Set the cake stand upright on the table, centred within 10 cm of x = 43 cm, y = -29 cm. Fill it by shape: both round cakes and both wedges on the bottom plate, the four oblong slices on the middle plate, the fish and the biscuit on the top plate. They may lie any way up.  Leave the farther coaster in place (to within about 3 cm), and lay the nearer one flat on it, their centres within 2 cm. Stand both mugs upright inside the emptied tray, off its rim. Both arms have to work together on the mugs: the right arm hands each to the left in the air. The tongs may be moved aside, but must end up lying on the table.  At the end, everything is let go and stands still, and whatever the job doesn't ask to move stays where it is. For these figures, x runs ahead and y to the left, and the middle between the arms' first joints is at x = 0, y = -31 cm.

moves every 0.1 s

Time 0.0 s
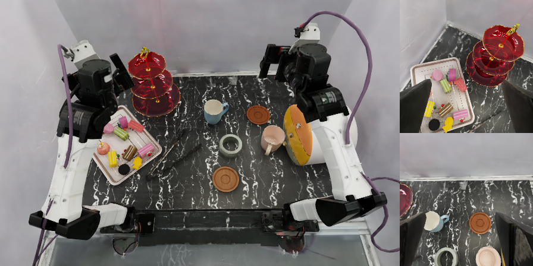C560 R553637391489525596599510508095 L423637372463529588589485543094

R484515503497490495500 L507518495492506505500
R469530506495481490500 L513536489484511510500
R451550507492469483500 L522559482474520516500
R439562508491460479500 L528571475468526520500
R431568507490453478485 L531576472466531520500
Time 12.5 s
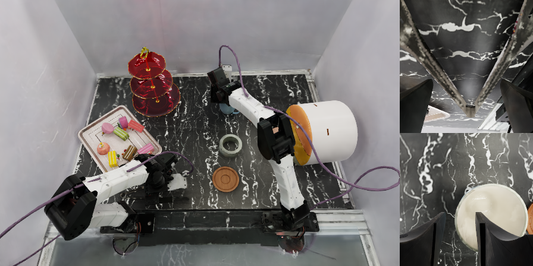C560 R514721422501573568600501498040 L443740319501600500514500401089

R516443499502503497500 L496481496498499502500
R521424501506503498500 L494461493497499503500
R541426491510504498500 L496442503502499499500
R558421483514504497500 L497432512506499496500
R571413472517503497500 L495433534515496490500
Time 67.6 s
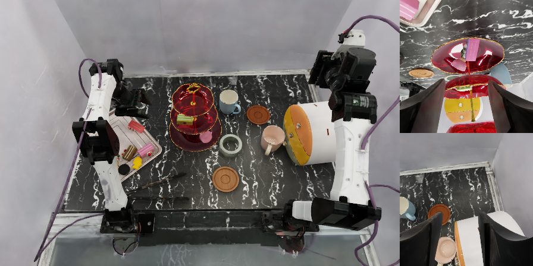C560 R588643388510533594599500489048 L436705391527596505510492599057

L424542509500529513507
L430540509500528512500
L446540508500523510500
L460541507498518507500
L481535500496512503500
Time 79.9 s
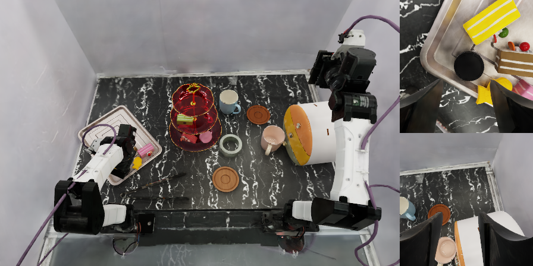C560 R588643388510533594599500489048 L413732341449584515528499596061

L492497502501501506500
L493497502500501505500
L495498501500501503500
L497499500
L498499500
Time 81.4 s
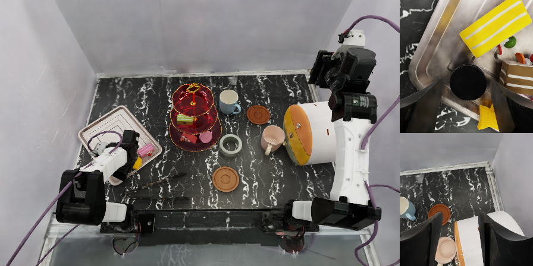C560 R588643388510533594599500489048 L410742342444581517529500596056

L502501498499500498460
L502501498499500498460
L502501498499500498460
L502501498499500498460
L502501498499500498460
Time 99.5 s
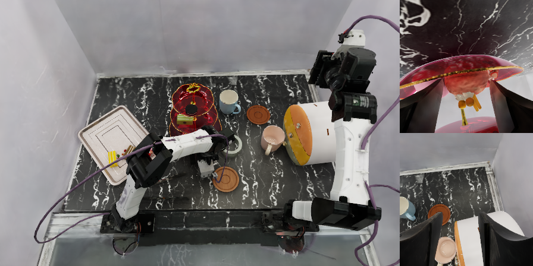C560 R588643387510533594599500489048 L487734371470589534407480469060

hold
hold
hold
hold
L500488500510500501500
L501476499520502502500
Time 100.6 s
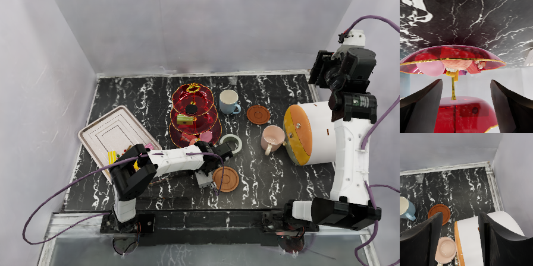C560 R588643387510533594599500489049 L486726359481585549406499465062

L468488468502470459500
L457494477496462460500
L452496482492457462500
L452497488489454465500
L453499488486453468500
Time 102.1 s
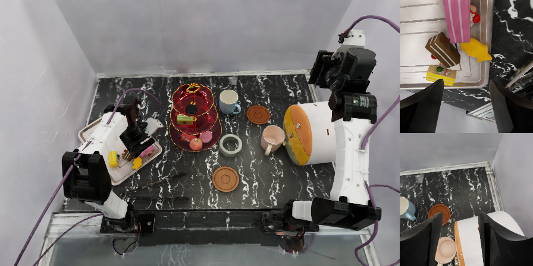C560 R588643387510533594599500489049 L422720355504600504567500426059

L461498499480449497500
L461498498479449499500
L462499497479449503500
L461500497478449506500
L463504497479451508500
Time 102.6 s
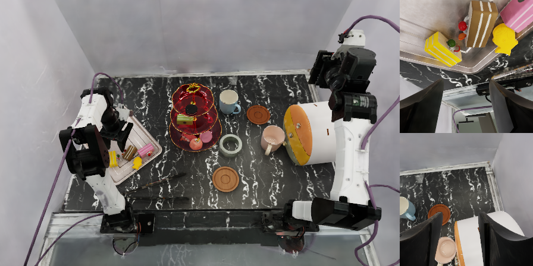C560 R588643387510533594599500489049 L404721357507598483598490482059

L466506499480453510500
L474515499483462509500
L481521501487469508500
L493522498491481504500
L501520497495490500500
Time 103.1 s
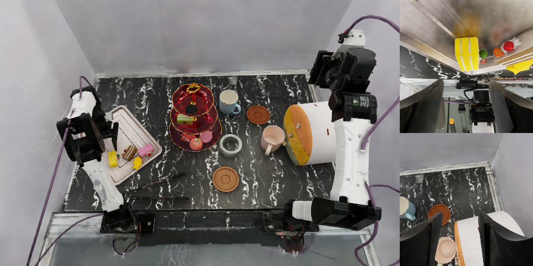C560 R588643387510533594599500489049 L395729358508594468597499524059

L504511498498496499500
L504507499
L503505499
L503505499
L503505498
L503505499
L503505498
L503505499
L503505499
L503505498
L503505499
L503505499
L503504499
L503504499
L503504499
L503504499
L503504499
L503504498
L503504498
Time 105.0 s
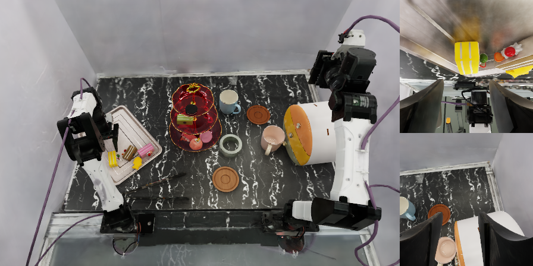C560 R588643387510533594599500489049 L395731357509594467597500526059

L502502499
L502501500
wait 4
L501511504502500500500
L501522507503500501500
L501530507503501501500
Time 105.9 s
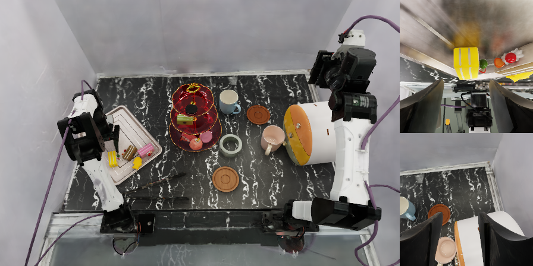C560 R588643387510533594599500489049 L396734357509594468596500526059

L502533507
L502528505501502500500
L502521504
L501510503500501500500
L500501502
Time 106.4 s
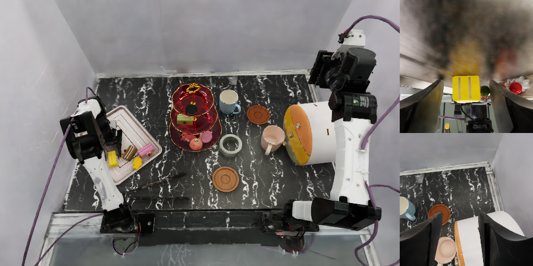C560 R588643388510533594599500489049 L396742357509594467596500526059

L500498502500501500460
L501499502500501500460
L500499502500501500460
L500498502500501501465
L500499502500501501465
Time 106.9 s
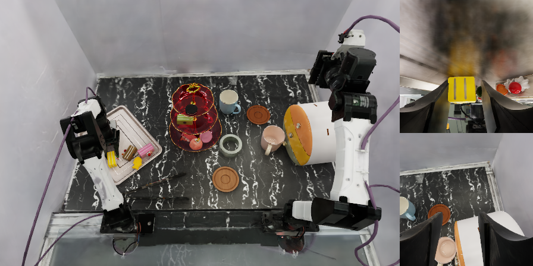C560 R588643388510533594599500489049 L396742357510594467596499527036

L500498502500501501465
L502477501500502500490
L505456500500504500490
L519438496502510501490
L533424492506517501490
L550416487511524502490
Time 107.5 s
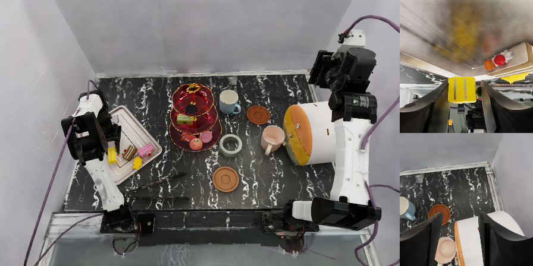C560 R588643388510533594599500489049 L401731358507595470598499519036

L559415483514528502490
L563422479517531502490
L562429479519533501490
L562435482524536502490
L562438486529539503490
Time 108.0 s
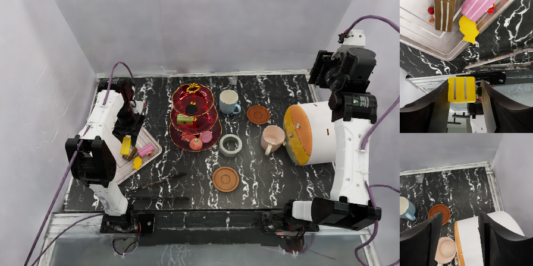C560 R588643388510533594599500489049 L425706355497600492599501484036

L564443488530543506490
L564448491530546509490
L564463498525547516490
L565474507522548520490
L566483514519548523490
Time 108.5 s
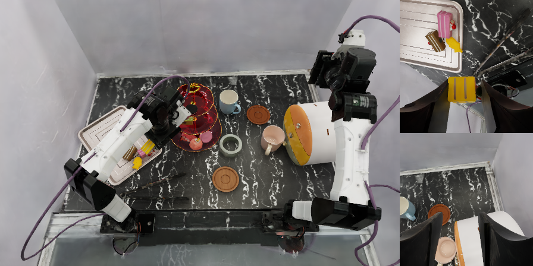C560 R588643388510533594599500489049 L456690348493597525566523428035

L567489516517549525490
L567494517514550525490
L567494517513551524490
L565494517510552523490
L563494516508553524490
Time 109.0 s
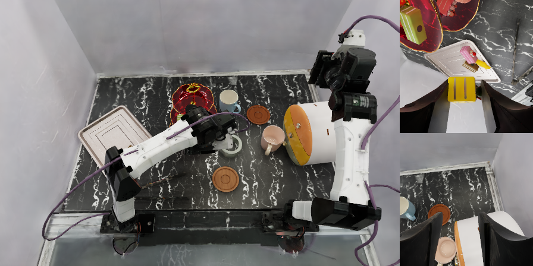C560 R588643388510533594599500489049 L483693349486591538502538408035

L559494517505554526490
L556495517503555527490
L550495521501553528490
L545496524501551528490
L534495536502543524490
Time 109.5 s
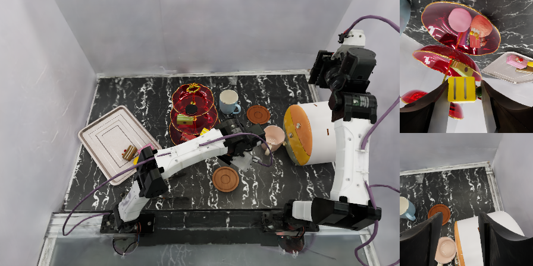C560 R588643388510533594599500489049 L504697354487589544444530423035

L524496546504536520490
L508494550506527514490
L497493552508519510490
L492491548510513505490
L493488542511510503490
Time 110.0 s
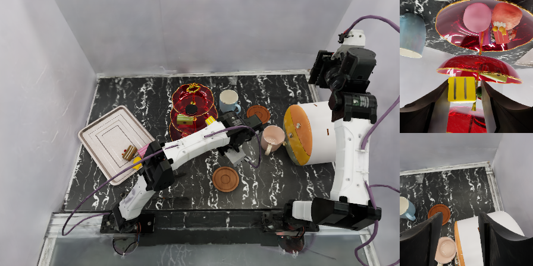C560 R588643388510533594599500489049 L506704370482587546419513443035

L494483538512508499490
L494477537513507497490
L492479534511506495490
L492483532508505494490
L496488522501506492490
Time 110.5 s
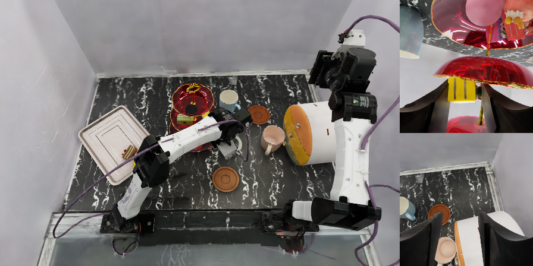C560 R588643388510533594599500489049 L501707380483585550416514447035

L500493513495506490490
L501496508494505490490
L500497507495504492490
L501496505498504494490
L502494504500503496490
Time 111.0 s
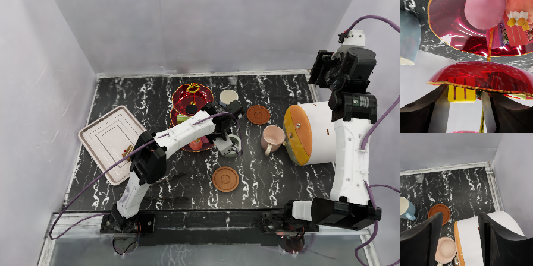C560 R588643388510533594599500489049 L499710384488589544416515447035

L503492502501503497490
L504492501501503497490
L504492501501503497490
L504492501501503497490
L504492501501502497490
L504492501501502497490
L503492501501502497490
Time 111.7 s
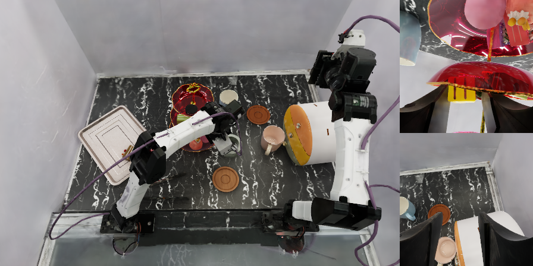C560 R588643387510533594599500489049 L499710384488589544416515448035

L503492501501502497490
L503492501501502497490
L503492501501502497490
L503492501501502497490
L503492501501501497490
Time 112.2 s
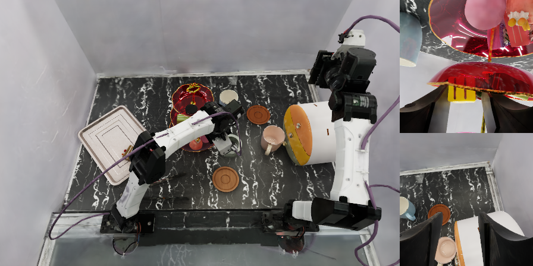C560 R588643387510533594599500489049 L499710384489590543416515449035

L503492501502501497490
L503492501502501497490
L503492501502501497490
L503492501
L503492501
L503492501
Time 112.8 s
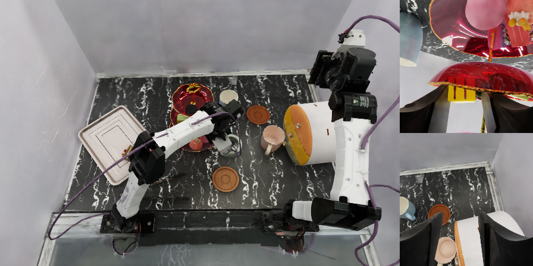C560 R588643387510533594599500489049 L499710384490589543415515449035

L502492501
L502492501
L500493501
L499494502
L499493502
L499494502
L499493502502499501517
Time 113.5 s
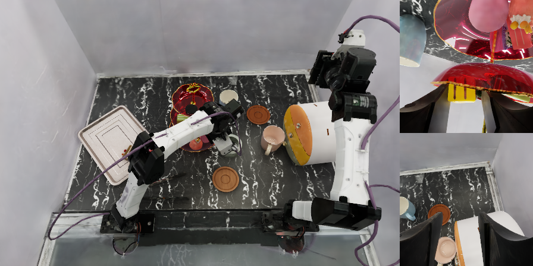C560 R588643387510533594599500489049 L500710383493590543415517449035

L499493502502499501517
L499493502502499501517
L498495501
L498495501
L498495501
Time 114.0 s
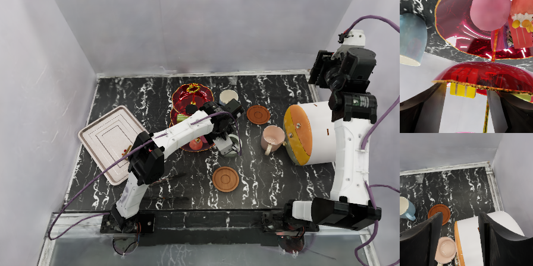C560 R588643387510533594599500489049 L500709384493590543415517450051

L498495501
L494485499509497508500
L491475498517495515500
L485470485515496523500
L483469472510498529500
L473474457502499530500
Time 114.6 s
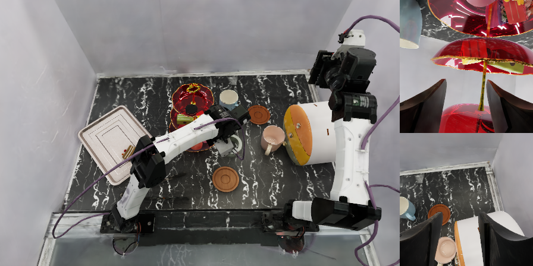C560 R588643387510533594599500489049 L499701380481583553414512451051

L463482449497499531500
L448498447497495522508
L438502448499492511508
L423503457502485496512
L420501469504480483507
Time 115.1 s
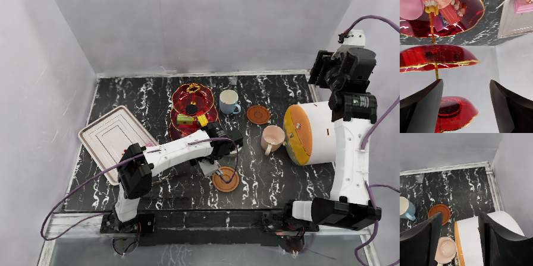C560 R588643387510533594599500489049 L480700359462579548416492447063

L420512485500476478511
L422524496495474478506
L427535507489475481510
L432543511486478483506
L434545515485483483510
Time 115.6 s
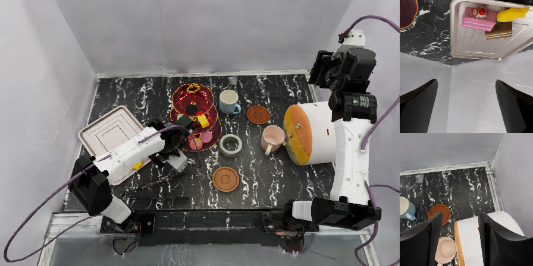C560 R588643387510533594599500489049 L448704357467589531438505422076

L435545517486487483506
L437547517487490483507
L440549517488492483500
L454551513491495487500
L466552510492497490500
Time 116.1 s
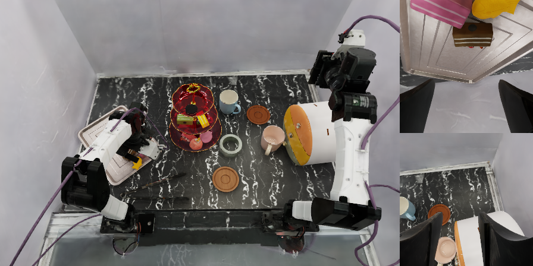C560 R588643387510533594599500489049 L417718362479597511462503408084

L485546503494501494500
L495536499495503497500
L500523498497503498500
L501516498497502499500
L501514498497502499500
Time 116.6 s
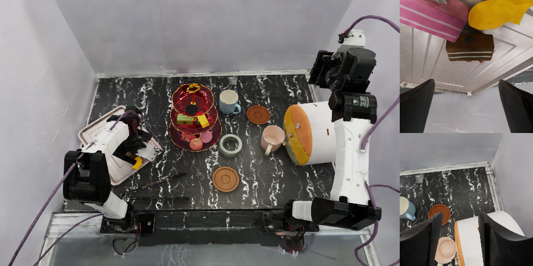C560 R588643387510533594599500489049 L413728363483598508462501408084

L500513496497501499500
L500513496496501499500
L500513495496501500500
L500513495496501500500
L499513495496501500500
L499513495496501500500
L499513494496501500500
L499513494496501500500
L499513494496501500500
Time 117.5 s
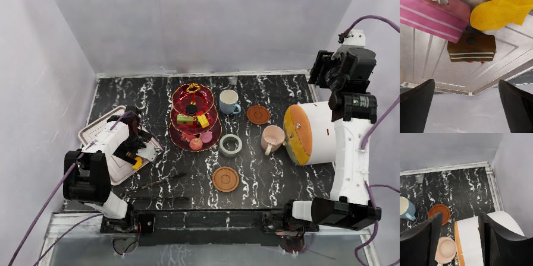C560 R588643387510533594599500489049 L413728363484598509462502408084

L500512495496501500500
L500512495496501500500
L500511495496501500500
L500510496496500500500
L500509496496500500500
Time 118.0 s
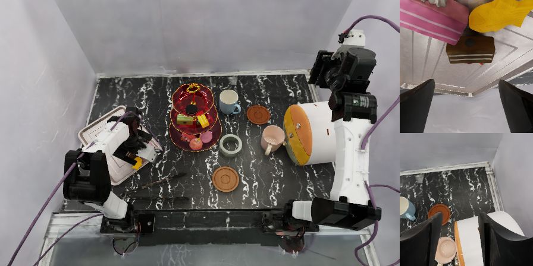C560 R588643387510533594599500489049 L413729363483598508461501408084

L500509496496500500500
L500508496497500500500
L500508496
L500508496
L500508496497500500500
L500508496497500500500
L500508496
L500508496
L500518499498500499500
L500528502500499499500
L500536502
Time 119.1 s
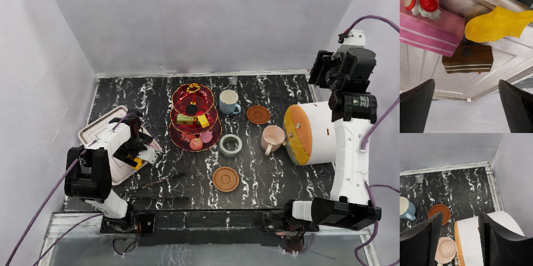C560 R588643387510533594599500489049 L413734362483598506461499408084

L500537502500498499500
L500530502500498499500
L500523502500498499500
L500511501
L499504499500499499500
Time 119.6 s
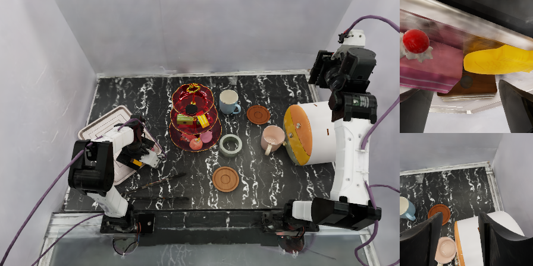C560 R588643387510533594599500489049 L413742362483598505461498408084

L499503497498499499460
L499503496498499499460
L499503496498499499460
L500503496498499500460
L500503496498499500460
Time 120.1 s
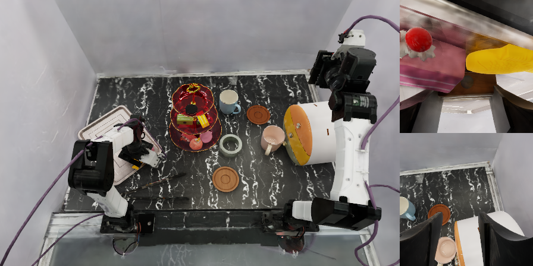C560 R588643387510533594599500489049 L413742363484598506461499408054

L500503496498499500460
L501484494
L502464492497500501490
L514447492503506503490
L526432496511511504490
L544427494518519507490
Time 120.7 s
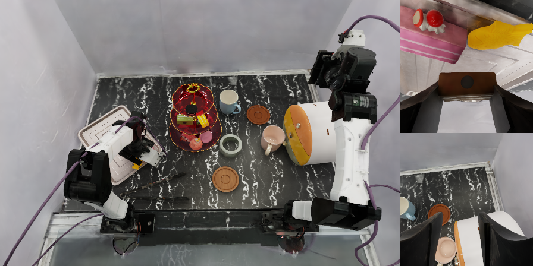C560 R588643387510533594599500489049 L419730362484598512454503411054

L554428492520522509490
L561431492521524511490
L563433494521525512490
L565436497521525514490
L567438500520525516490
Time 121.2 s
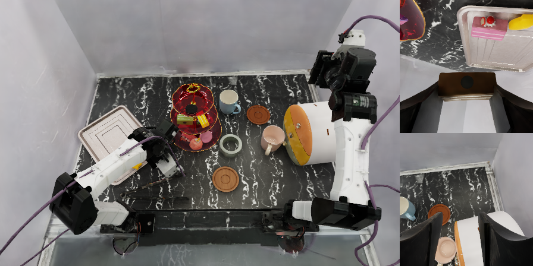C560 R588643387510533594599500489049 L448707358485590541421515440054

L568443505519523518490
L568449510517522520490
L558465518513515519490
L550475524509509518490
L534486529506502516490
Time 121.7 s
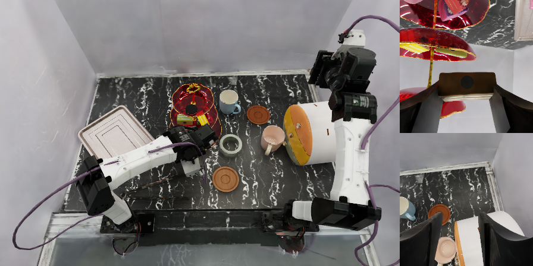C560 R588643387510533594599500489049 L475696361484581556407507464054

L526493530504499514490
L516498527503497512490
L511500525502496511490
L509504523500495508490
L508508522497495506490
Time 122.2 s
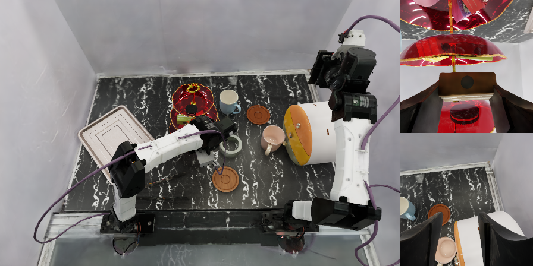C560 R588643387510533594599500489049 L487700373473579554408494462054

L505511515493496502490
L502513508488497498490
L498513503488498496490
L495512503490498497490
L496508502493499499490
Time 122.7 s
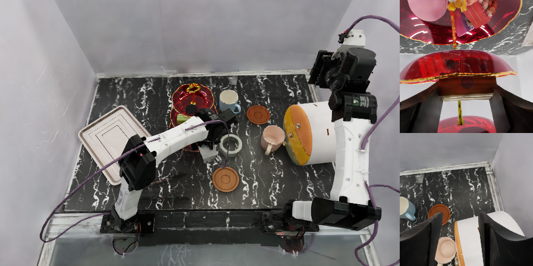C560 R588643387510533594599500489049 L487706376472585545409492459054

L498504501496500500490
hold
L500496501
L500495501
L499495502
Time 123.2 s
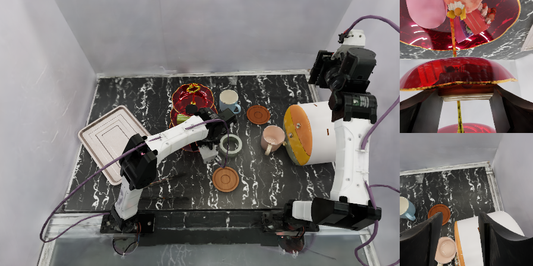C560 R588643387510533594599500489049 L487709376473587541409491459054

L499495502
L499495502
L499495502
L499495502
L499495502
L499496502
L499497501
hold
